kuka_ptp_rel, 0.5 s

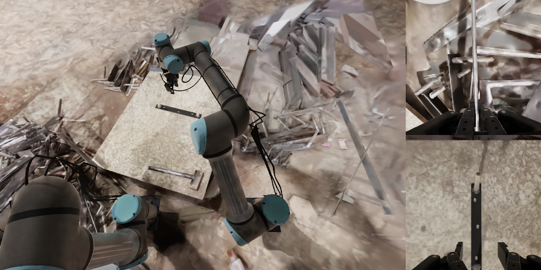R joints 117 -42 37 -85 -91 -46, 664 166 288, -1 -3 -100, -96 30 0, 57. L joints 194 -87 123 -111 -113 81, -114 657 178, 44 -14 -89, -36 88 -31, 7. Camera -98 -27 1077, 49 2 -87, 1 -100 -2

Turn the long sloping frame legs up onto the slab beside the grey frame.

R: GRIP(57.7)
L: PTP_REL {A1 -3.97, A2 -9.87, A3 -4.30, A4 9.87, A5 4.78, A6 -2.04}
L: GRIP(0.4)
